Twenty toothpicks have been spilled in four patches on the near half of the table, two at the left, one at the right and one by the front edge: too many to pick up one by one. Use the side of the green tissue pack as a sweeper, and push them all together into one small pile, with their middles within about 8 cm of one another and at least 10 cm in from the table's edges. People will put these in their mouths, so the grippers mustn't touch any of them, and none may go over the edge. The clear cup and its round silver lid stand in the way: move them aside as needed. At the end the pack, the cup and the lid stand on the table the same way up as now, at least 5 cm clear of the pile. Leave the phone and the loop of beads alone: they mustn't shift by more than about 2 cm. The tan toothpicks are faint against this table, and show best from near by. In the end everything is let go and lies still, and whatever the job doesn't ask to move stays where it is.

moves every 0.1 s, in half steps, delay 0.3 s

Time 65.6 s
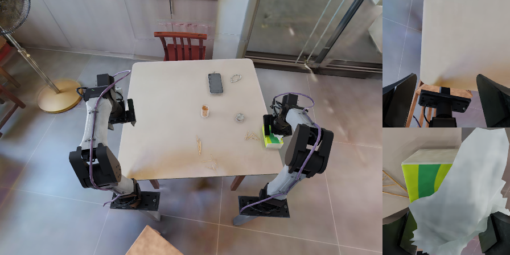C560 R596725368503596528600496502069 L423691361494595529598500520086

R387512481495496510490
R386512475495498510490
R388512473493498513490
R390512469493500513490
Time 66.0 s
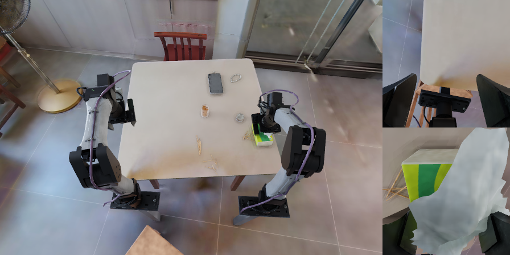C560 R582724370502595531599495510069 L423691361494595529598500520086

R392512467493500511490
R393512465493500511490
R395512465493500509490
R397512465491502509490
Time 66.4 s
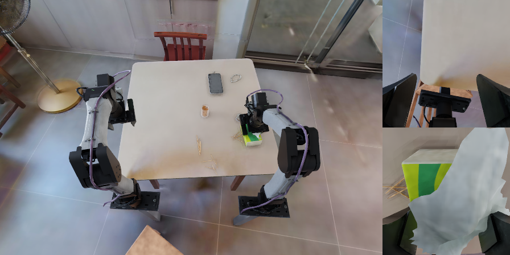C560 R568724370500595531599495516069 L423691361494595529598500520086

R401512464490504507490
R402512466490504507490
R404512468490504505490
R404512468490504505490
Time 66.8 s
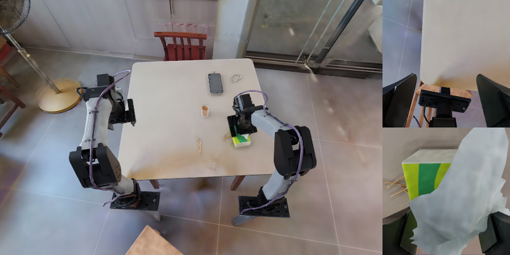C560 R553724367497595532598497520069 L423691361494595529598500520086

R406512466490504503490
R408512466490504503490
R410512466490504501490
R409512464490504501490
